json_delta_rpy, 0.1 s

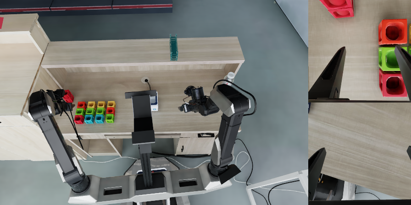R 326 -256 140, 54 18 -82, 22 -97 -6, 106. L 430 460 102, 61 -6 -79, -10 -99 0, 61. Camera -190 -30 1108, 50 -3 -87, -10 -99 -2

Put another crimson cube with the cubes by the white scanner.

{"left": {"position": {"x": 11.4, "y": 6.9, "z": 1.9}, "rotation": {"roll": 0.1, "pitch": 0.2, "yaw": -0.1}, "grip": 0.58}}
